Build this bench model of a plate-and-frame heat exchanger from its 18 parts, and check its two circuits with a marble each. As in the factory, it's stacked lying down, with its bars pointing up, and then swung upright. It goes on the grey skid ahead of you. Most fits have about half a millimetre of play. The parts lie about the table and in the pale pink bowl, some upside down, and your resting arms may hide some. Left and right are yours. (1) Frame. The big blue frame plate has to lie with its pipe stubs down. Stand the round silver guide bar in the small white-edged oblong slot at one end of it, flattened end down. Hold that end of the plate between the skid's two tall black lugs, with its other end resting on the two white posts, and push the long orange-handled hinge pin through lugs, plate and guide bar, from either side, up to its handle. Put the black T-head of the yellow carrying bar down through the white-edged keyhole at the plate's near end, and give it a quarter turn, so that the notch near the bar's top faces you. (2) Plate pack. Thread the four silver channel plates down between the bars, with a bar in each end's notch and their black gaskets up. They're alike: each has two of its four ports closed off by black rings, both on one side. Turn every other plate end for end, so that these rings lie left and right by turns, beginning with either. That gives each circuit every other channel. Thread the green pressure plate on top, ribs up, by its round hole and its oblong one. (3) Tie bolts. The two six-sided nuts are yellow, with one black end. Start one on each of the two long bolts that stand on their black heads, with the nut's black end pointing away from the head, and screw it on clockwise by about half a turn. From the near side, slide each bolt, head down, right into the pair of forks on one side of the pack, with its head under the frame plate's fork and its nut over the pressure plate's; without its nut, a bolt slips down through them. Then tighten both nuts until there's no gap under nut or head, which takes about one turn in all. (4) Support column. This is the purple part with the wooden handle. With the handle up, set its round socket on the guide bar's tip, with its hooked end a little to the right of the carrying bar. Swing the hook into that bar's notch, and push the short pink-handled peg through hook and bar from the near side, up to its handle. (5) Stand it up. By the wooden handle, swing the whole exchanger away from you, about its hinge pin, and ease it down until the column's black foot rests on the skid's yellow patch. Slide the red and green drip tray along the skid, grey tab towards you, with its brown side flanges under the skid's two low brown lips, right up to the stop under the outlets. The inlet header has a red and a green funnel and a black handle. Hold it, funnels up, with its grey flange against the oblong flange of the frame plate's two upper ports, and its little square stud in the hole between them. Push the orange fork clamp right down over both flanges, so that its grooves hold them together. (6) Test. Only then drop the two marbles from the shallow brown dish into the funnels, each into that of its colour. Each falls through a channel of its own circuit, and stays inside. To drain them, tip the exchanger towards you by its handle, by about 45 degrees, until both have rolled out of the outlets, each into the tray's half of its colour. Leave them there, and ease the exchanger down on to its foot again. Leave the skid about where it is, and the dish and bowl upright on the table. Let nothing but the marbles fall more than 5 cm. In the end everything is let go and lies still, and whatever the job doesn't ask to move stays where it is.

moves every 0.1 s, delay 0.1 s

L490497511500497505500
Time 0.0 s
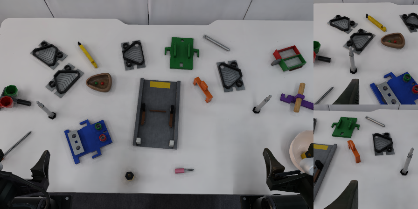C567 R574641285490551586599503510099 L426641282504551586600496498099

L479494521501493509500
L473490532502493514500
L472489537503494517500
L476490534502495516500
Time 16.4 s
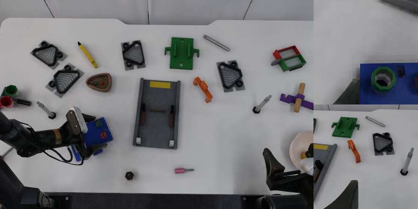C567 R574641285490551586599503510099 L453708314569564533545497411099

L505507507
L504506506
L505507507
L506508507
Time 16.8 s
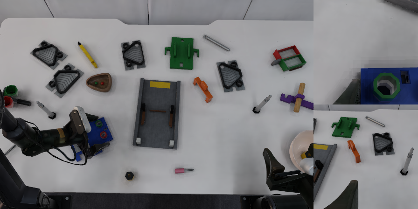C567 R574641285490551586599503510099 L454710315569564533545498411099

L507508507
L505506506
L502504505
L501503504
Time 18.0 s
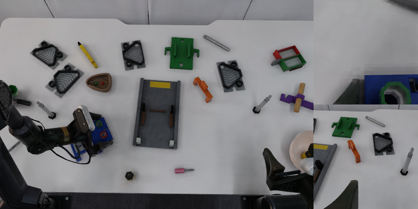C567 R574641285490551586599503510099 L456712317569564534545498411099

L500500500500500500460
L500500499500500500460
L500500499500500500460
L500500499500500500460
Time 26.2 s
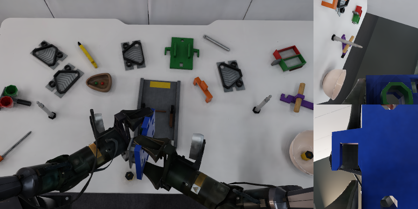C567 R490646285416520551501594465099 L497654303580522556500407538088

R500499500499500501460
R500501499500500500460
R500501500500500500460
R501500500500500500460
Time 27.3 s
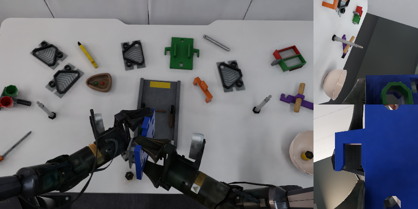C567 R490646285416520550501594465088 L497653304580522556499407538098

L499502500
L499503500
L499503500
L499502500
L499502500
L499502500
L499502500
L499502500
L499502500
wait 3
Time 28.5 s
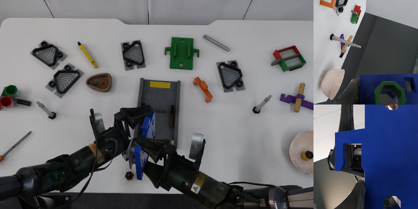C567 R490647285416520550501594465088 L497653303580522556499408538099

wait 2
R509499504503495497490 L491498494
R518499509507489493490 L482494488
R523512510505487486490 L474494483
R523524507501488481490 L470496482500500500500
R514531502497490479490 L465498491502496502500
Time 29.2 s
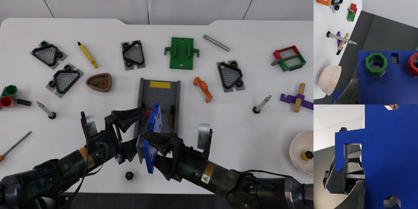C567 R496650289414529542516594469088 L491648299581519556497407536099

R507533501494493479490 L461496500504492504500
R502520500495496487490 L472499503503493504500
R496517502495496488490 L472500509506492508500
R493519504495496486490 L470500514509491512500
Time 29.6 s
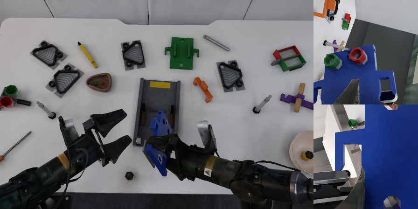C567 R499661288420549535537586464088 L481645299576517562497405530099

R491525504494495482490 L469500516512491516500
R490529503493494480490 L472500514514493519500
R490531503492492481490 L478500511514495521500
R492519502496496486490 L487500507510498515500
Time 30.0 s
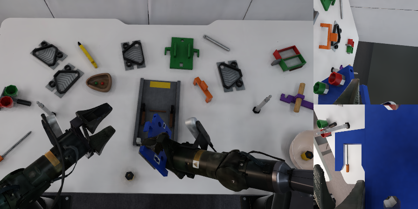C567 R497672289431567525557573461088 L471644304567520572513402516099

R492518502497496485490 L490500506509499515500
R492521505499496483490 L491500505509500517500
R492528509499496478490 L490500505511501521500
R495532513501495476490 L492502504512502522500
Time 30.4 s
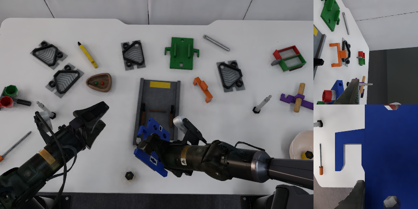C567 R496680290442579519570560462088 L468643306563524574530405505099

R497532514502493476490 L494504503511503523500
R498529517504492478490 L497505500510505523500
R499527519505492479490 L499505499510507523500
R500524524508491479490 L501506497509508522500
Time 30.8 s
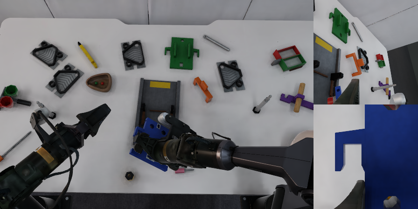C567 R495691295463591517586541471088 L466644306560530574552415492099

R503522527509492480490 L502507495508509522500
R506518532511492480490 L503507495508510522500
R508515535512492480490 L503506495509511522500
R511511540513493480490 L504506494509512521500
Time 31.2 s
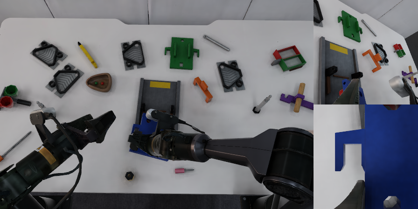C567 R495699303480595524596524486088 L467646305559537572570432478099

R514507542513495481490 L505506493508513519500
R513503532510498486490 L504505495505510514500
R510499519507500492490 L504506494505511513500
R506497510504502496490 L505507492504512514500
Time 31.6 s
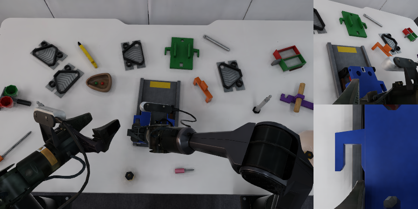C567 R498702313492594533599511494088 L468646303559541569578449464099

R503496506502502498490 L506508490505515517500
R503497504501502498490 L507508489505516518500
R503497504 L507509487506517518500
R503497503 L507510486505517517500
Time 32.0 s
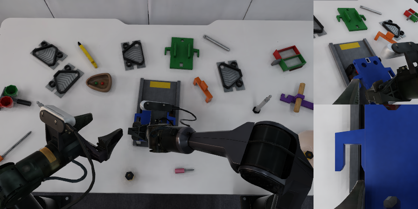C567 R498701313493594534599510494088 L469647300561548563579468448099

R502498502 L506510490503512512500
L505509491502511510500
L505508491502510509500
L505508490502510510500
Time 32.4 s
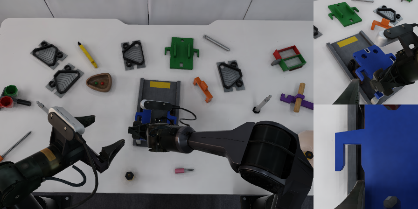C567 R499701314494594535599509493088 L471649297563552558574482435099

L503507493501507507500
L502507493501507508500
L501507493503509510500
L502506491503510511500
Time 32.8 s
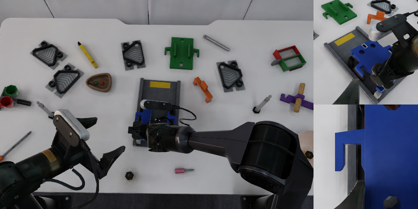C567 R499701314494594535599509493088 L471650295563555554569491429099

L502506494502507508500
L501505496500504505500
L501504498
L501504499
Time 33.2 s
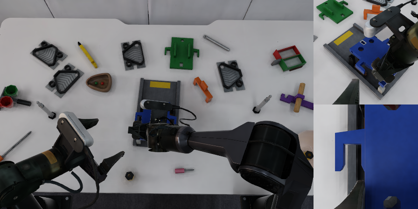C567 R499701314494594535599509493088 L471650294563558552565498424099

L501503499
L501503499
L502503499
L501502500
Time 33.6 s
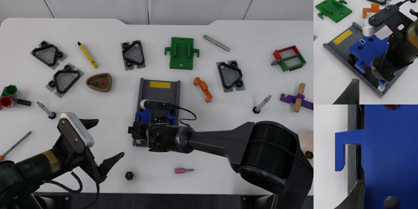C567 R499701314494594535599509493088 L471651293562559552564499424099

hold
hold
hold
hold
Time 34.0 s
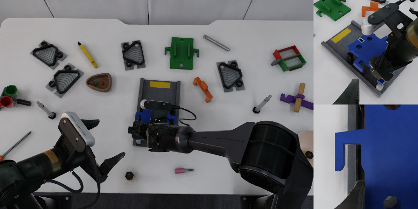C567 R499701314494594535599509493088 L472651293562559551565497424099

hold
R499505500
R498509500500500502490
R501509500
R504507499
R505507498500499497490
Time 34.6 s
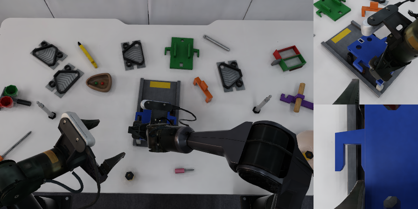C567 R499702314493593535599510492088 L472651293563559551565497424099

R506507498499499492490
R504507498499499490490
R503506497499499489490
R501508497499499492490
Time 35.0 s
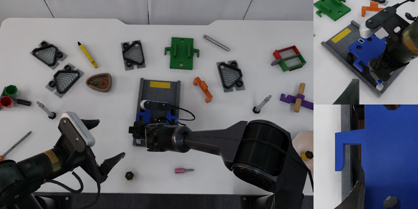C567 R500704315500594535600503492088 L472651293563559551565497424099

R500509497499499496490
R498510497
R498507497
R499505497
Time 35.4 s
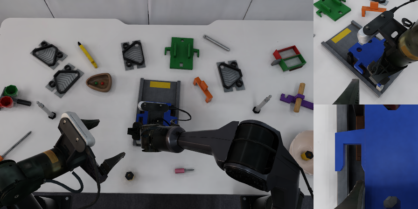C567 R500706315503594534600499492088 L472651293562559551565497424099

R499503497
R498502498
R498502498
R499502498
R499501498
R498501498
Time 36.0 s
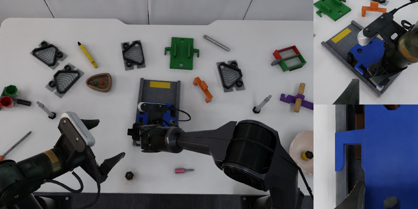C567 R499707314504594534600499492088 L472651293562559551565497424099

R499501499
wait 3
L493501509496492499460
L485502518492485498460
L479501522490480497460
L476499522490479496476
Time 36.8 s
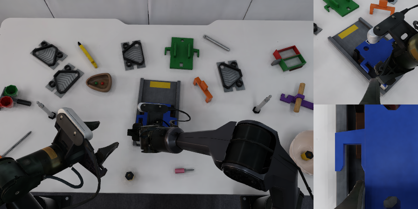C567 R499707314504594534600499492088 L468651298556562555574493433054

L476498520489478495489
L475497519489478495500
L474497517490478494500
L473497516491478494500
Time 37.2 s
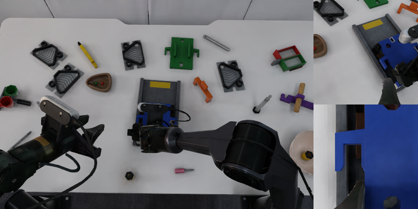C567 R499707314504594534600499492088 L459650304545565561587482454043

L472498514491478493500
L472498513490478493500
L472498512490478493500
L472498511490478493500
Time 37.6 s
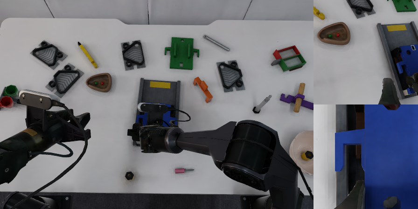C567 R500707314504594534600499493088 L450649309534569564594473479043

L471498510491478493500
L470499509491478493500
L470500507491478492500
L470501507491478492500
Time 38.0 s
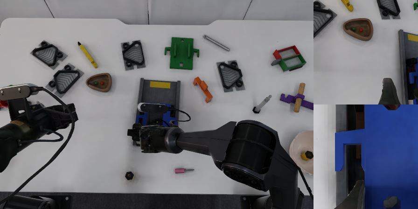C567 R500707314504594534600499493088 L440648312523573565594465506043

L471502506491478492500
L471502505491478492500
L470503504491478492500
L469503503491478492500
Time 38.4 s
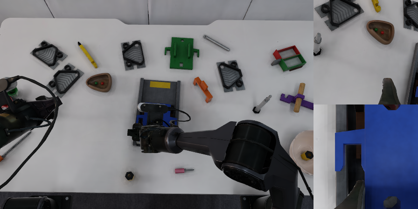C567 R500707314504594534600499493088 L430649314513578562585460533043

L469504502491478492500
L469505501492478491500
L471506499492480491500
L475506499493483492500
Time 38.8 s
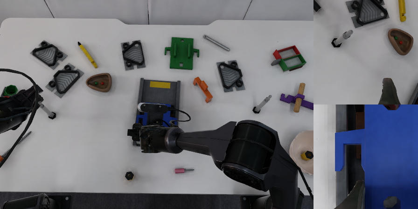C567 R500707314504594534600499493088 L419650315505582557570456557043

L480505499494486494500
L488503499497491496500
L490503498497492496500
L490503498497493497500
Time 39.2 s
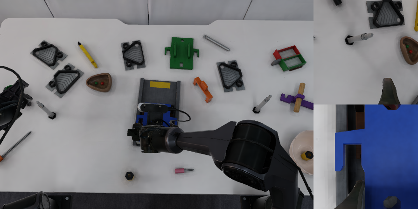C567 R500707314504594534600499493088 L414652315503585552560456567043

L491503498497493497500
L492503498497494497500
L492503498498494497500
L492503498498494497500
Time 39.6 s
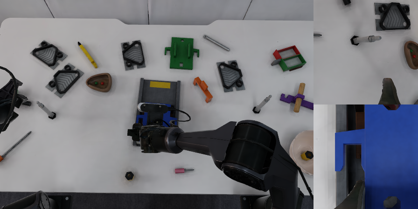C567 R500707314504594534600499493088 L411653315502587550554457573043

L492503499498494497500
L495502499498496497500
L498501499499498498500
hold
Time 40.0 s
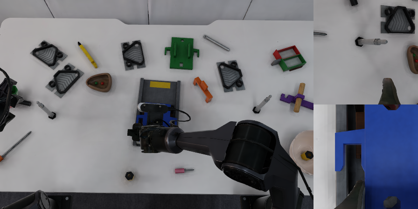C567 R500707314504594534600499493088 L408653314502587549549457576043

hold
hold
hold
L490504497497493497500
L479507495494486493500
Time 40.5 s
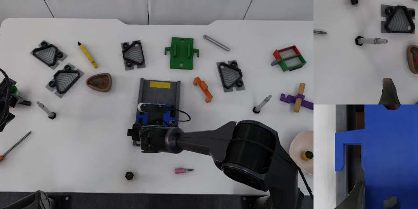C567 R500707314504594534600499493088 L408653314502588548548457577043

L471510494493481491500
L469511493493480490500
L468512491493480489500
L468513490493479489500
